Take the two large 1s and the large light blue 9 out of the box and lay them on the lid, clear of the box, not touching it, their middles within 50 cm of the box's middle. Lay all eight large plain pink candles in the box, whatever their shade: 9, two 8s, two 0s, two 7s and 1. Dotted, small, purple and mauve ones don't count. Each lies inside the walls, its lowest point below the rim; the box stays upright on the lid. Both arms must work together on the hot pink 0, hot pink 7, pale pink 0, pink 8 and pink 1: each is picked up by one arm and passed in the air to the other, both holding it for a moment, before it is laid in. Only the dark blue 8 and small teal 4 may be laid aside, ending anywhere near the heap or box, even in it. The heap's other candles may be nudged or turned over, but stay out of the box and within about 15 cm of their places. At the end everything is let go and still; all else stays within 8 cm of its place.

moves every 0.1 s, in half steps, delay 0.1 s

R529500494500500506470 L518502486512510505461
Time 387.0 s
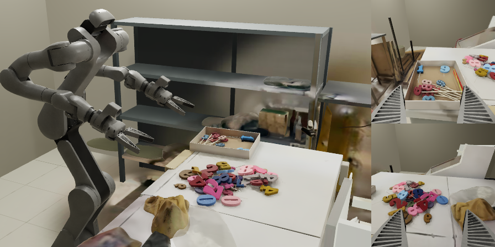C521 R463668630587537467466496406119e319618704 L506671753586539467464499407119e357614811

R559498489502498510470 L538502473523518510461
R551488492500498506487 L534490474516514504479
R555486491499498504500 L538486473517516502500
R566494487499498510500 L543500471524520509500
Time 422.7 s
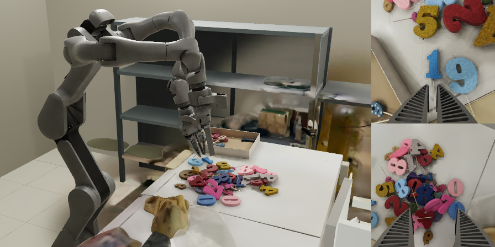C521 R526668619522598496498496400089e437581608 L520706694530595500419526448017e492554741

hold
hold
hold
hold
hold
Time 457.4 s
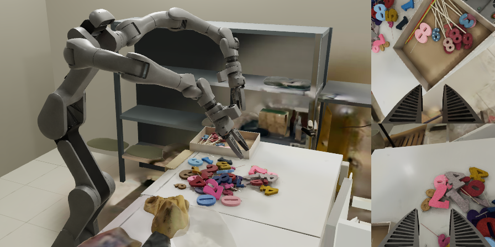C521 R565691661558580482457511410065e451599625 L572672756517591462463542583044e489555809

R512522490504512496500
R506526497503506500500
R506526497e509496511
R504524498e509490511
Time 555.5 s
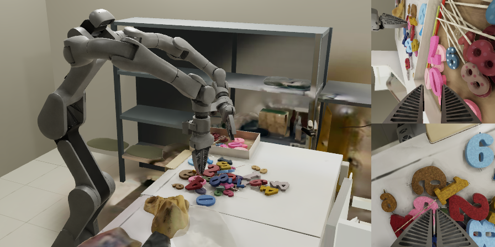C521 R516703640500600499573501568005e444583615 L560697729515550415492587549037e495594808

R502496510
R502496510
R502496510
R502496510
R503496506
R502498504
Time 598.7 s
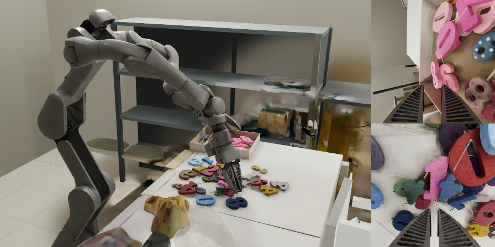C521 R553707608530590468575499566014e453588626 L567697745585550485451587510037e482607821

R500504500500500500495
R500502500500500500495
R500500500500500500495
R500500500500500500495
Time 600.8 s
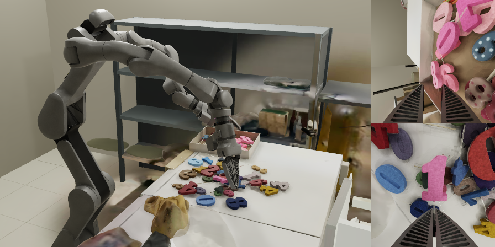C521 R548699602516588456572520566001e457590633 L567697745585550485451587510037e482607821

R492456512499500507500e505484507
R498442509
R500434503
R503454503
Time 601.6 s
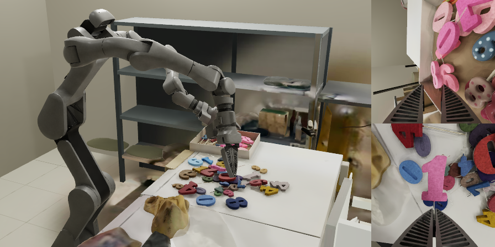C521 R546687601511588453570526566001e458585634 L567697745585550485451587510037e482607821

R505498510
R502498510
R500500511
R500500511
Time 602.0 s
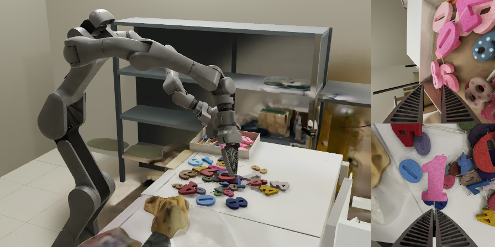C521 R546687601511588453570526566001e458585634 L567697745585550485451587510037e482607821

R503500511
R503498511
R503498511
R500500511
R502500513
R503498511
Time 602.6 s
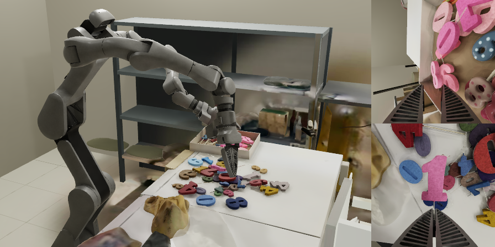C521 R546687601511588453570526566001e458585634 L567697745585550485451587510037e482607821

R505498510
R505498510
R503498511
R500500511
R500500511
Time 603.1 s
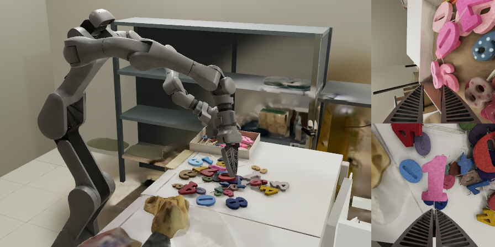C521 R546687601511588453570526566001e458585634 L567697745585550485451587510037e482607821

R503498511
R505496510
R505496510
R505496510
R505496510
R510494528507496495500 L491472498
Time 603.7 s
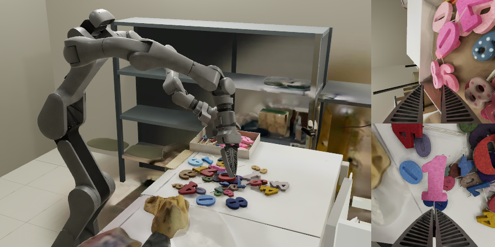C521 R546687602511588454570526566001e458584634 L567697745585550485451587510037e482606821

R515492543511492494500 L481444494500502500500
R513490533508494494500 L486452495
R513490528508494494500 L486464477500508503508
R514492535510492495500 L480468454500514503508
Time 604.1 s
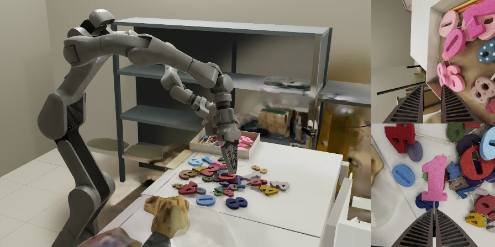C521 R547687608515590459568520570001e457580632 L564690743584551483450586511038e482603823

R514490532508492494500 L486458447500514500505
R513490531507492495500 L486464444500516500500
R513490531507492495500 L486466436500518500500
R513490533508492494500 L483464427497520500500
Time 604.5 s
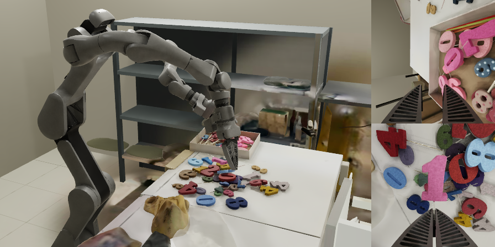C521 R549686615520592466565514575001e456576631 L560685734581553475450585517044e483599822

R512492538510490495500 L483462424497524500500
R516488539511490494500 L481466423497526500500
R513490533508492494500 L489468444496520499500
R512490538510490495500 L488472445496526499500
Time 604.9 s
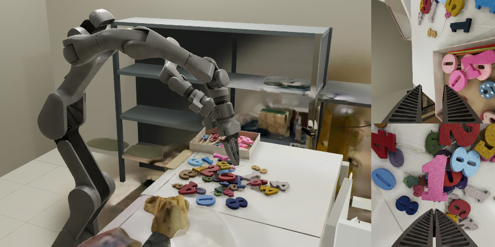C521 R551685622525593473561506579001e454573629 L556680720576553462452585523044e484595822

R518488546511488494500e491498486 L482474440497532497500
R515490552512488492500e489498485 L486474447497536497500
R511496550514488494500 L487478452496538496500
R515492549512488492500 L490480458496538496500
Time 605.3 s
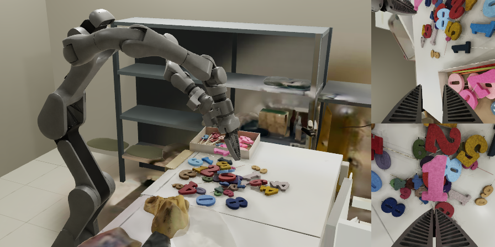C521 R554683632530594483555497584001e453572627 L552675708565551444459586531044e481591826

R515488552512488492500 L487482458496538499500
R514488553514488494500 L488478457496538496500
R516488550514488494500 L488478457496538496500
R515490552513486495500 L487482455496540496500
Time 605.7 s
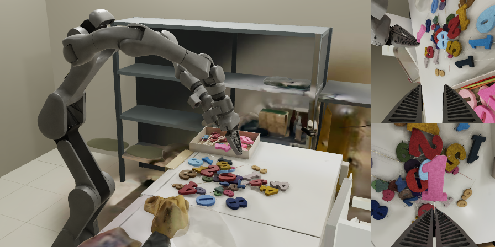C521 R557681642536593494548487587001e451571625 L549672699548548427470588538044e478587828

R514490553511486494500 L487480452496540496500
R514492553512488492500 L487484452493538496500
R511494553514488494500e495516490 L487486452491538495500e535522464
R513492548513488495500e497520492 L488494459491536495500e538528459
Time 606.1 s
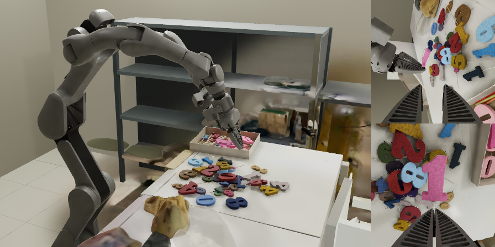C521 R560679653540591506539477589001e451571625 L547667690528543414484590540044e483587824

R506500538511490497500 L480520471494530500500
R506500529508492497500 L485514475496524499500
R501500520504496498500 L492504482497514497500
R501502517504496498500 L495502487496512499500
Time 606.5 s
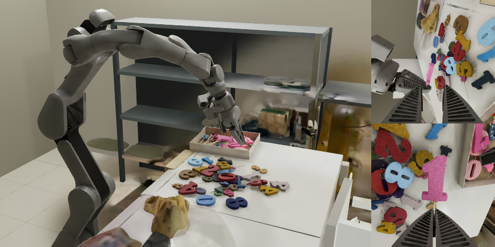C521 R562677660542589514533470589001e451574624 L545669684513539409493592539044e489591817

R504500520504494498500 L497502489496514499500
R505500518504496498500 L498502487497512497500
R502500515504496498500 L497500486497510497500
R502500515 L497500489497510497500
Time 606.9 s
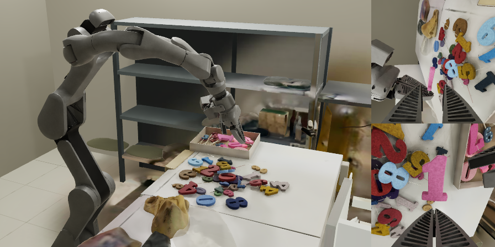C521 R563677662543588518531467589001e451574624 L545669682506537407497593537044e493593812

R501500514501496499500 L497500492497510497500
R501500514501496499500 L497500492496508499500
R501500514504496498500 L497502492497508500500
R500500511 L497502494
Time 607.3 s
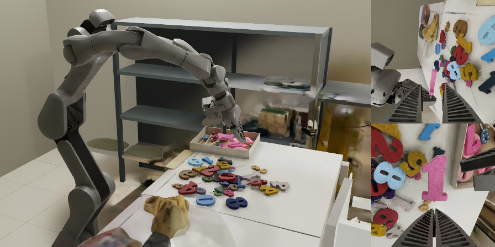C521 R564677665544588520529466589001e451574624 L545669681501535406500594535044e495594808

R499502504 L497500497
hold
hold
hold
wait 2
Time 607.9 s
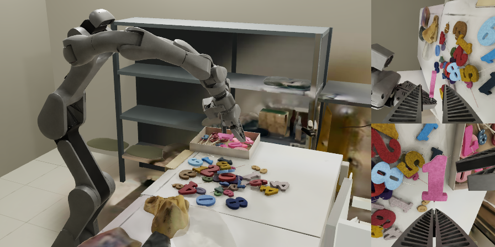C521 R564677665544587521528465589001e451575624 L545670680500535406500594535044e496595806

hold
L501508482503502494500
L501514466504504490500
L503512464502502491500
L503510470
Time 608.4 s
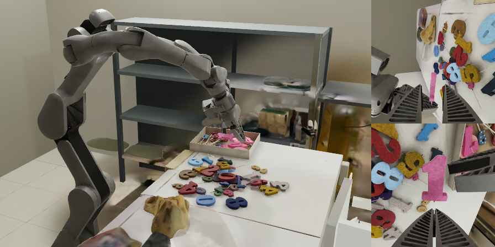C521 R564677666544587521528464589001e451575624 L544671676499536407505593536044e497595804

L503512476
L502512480
L502512489
L500512492
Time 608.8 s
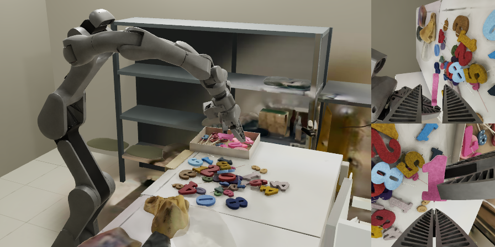C521 R564677666544587521528464589001e451575624 L545672672499536407506593536044e498596801

L500512492
L501512490
L502512491
L501512490
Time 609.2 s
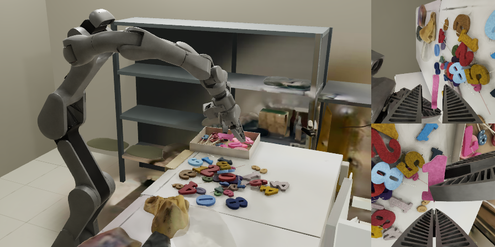C521 R564677666544587521528464589001e451575624 L545672669499536407506593536044e499597799

L501512493
L500510497503500500495
L500508500501500499495
L499506501500500500492
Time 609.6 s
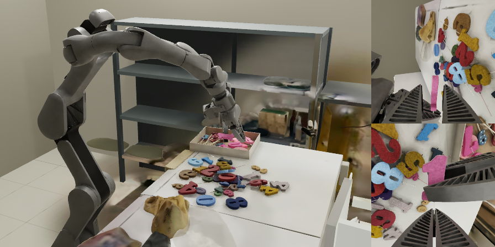C521 R564677666544587521528464589001e451575624 L545674668499536407506593536041e499597798

L501504501500498500492
L501506501501498501492
L499506501501500501492
L500504500500500500492
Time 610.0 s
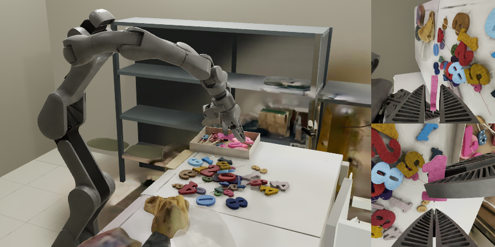C521 R564677666544587521528464589001e451575624 L545674668500536407507593536028e499597798

L499504501500500500492
L499504501501500501492
L499504501501500501492
L499502501499500501493
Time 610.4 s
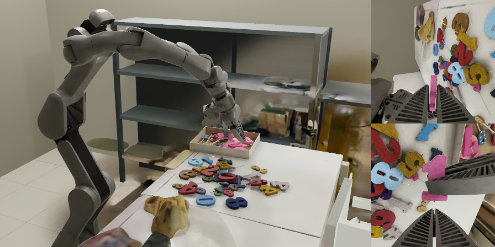C521 R564677666544587521528464589001e451575624 L545674668500537407507593537015e499597798

L499500499499498501495
L499502499500498500495
L499502499499500501495
L499502501500500503506
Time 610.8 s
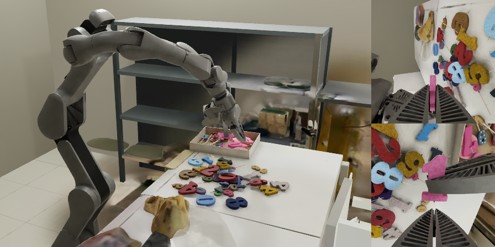C521 R564677666544587521528464589001e451575624 L545674668500537407507593536012e499597798

hold
L499504501
L499504501
L499504501
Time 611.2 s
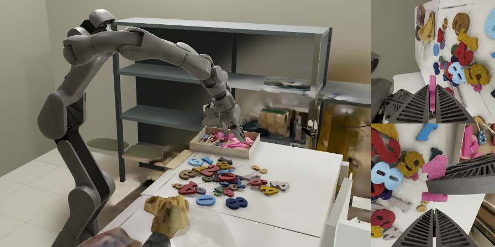C521 R564677666544587521528464589001e451575624 L545674668499536407507593536011e499597798

hold
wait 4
R500500500500500500525
R500500500500500500525
R500500500500500500516
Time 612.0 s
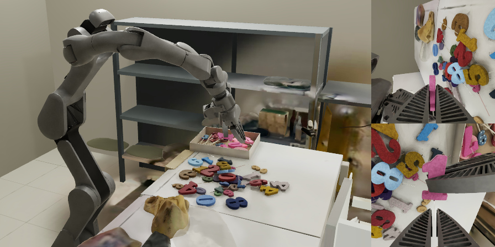C521 R564677666544587521528464589016e451575624 L545674669499537407506593537011e499597798

L501496499
hold
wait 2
R488480495
R480462490
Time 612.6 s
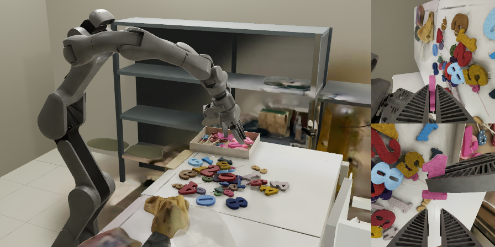C521 R563676666544587521528464589025e451574623 L545675669499537407506593537011e499597798

R481462482499500499535 L508504527500496500500
R484474479499502499535 L517508556503494500500
R485484478500502500519 L520514570504494501500
R486486477 L516516571506494503500
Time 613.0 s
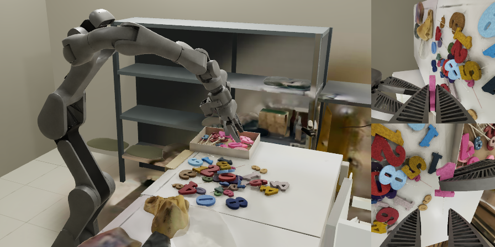C521 R559671664544587521527464589058e447570620 L547674675502537407505593537011e498596802

R483490477 L515520576507494504500
R481492480 L513520572506494503500
R482492478 L516518571506494503500
R479492478 L516520574507494501500
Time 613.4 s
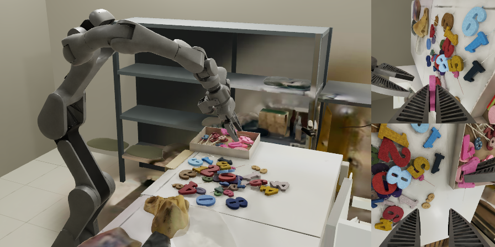C521 R557668660544587521528464589059e444567617 L551677688505540409502592540011e495595808

R481492480 L515522573507496501500
R481492480 L515522573506496503500e484506523
R481492477 L516524574506494503500e484508523
R481492480 L508536575507494504500
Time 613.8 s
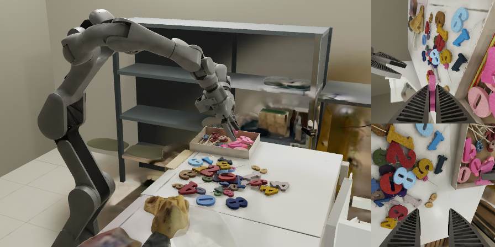C521 R554666657544587521528464589059e441565614 L555678701509543410500590543011e492594812

R481492480 L510530575507494504500
R479492478 L515528573507494504500
R481492480 L513528572507494504500
R479490478e479502484 L512530570506494503500
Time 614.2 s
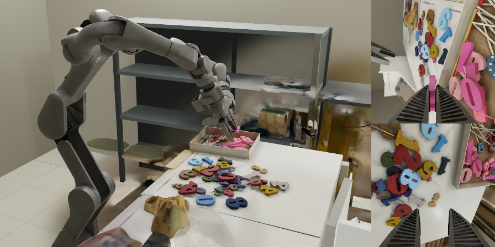C521 R551664653544587521528464589059e437564612 L558683715512546412496589546011e490594815

R479492478e478504483 L513532569506496503500
R484490485 L508532559506496503500
R484488485 L503534538e499514499
R485486484 L500538527504498501500
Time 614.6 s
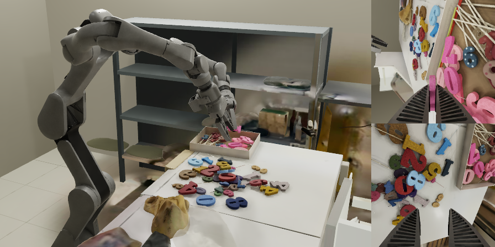C521 R547663649544587521528464589059e434564609 L561687727515548414493587548011e490595815

R484490482 L495542520
R488496486 L496526513
R487498488 L496524507
R487500488 L493524502
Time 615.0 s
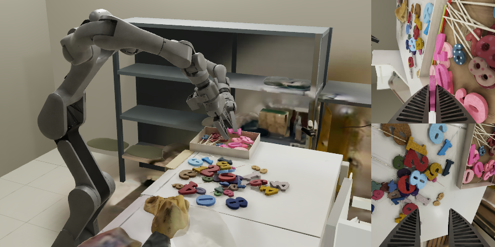C521 R546660647544587522528464589059e431563607 L562692730516549414493587549011e490597814

R487500488 L493526502
R490500491 L494522503
R490500491 L496522504
R490500491 L497520503
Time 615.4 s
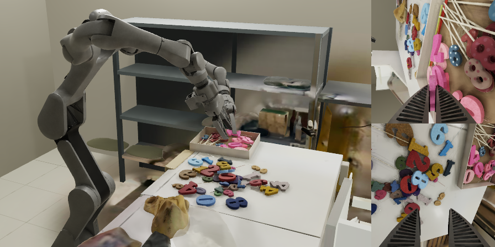C521 R544660646544587521528464589059e430563607 L561695730515549414492587549011e491599812

R490500491 L497520503
R491502492 L497520503
R491504495 L497516503501500501527
R494504497 L497510503501500501527
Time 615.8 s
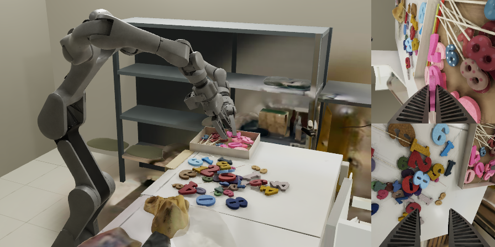C521 R544659645544587521528464589059e429562606 L562697730515549414492587549016e492600811

R494504497 L496508502501500501517
R494504497 L496506502
R496504496 L496506502
R496504496 L496504502
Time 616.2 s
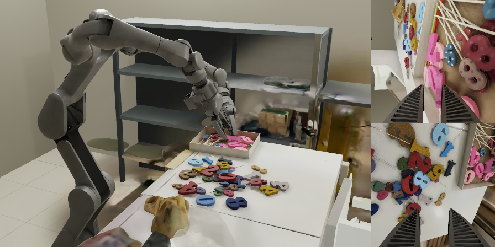C521 R543659645544587522528464589059e429562606 L562698730515550415492587549037e492600811

R496504496 L496504502
R496504496 L496504502
R496504496 L496506502
R496504496 L497506500
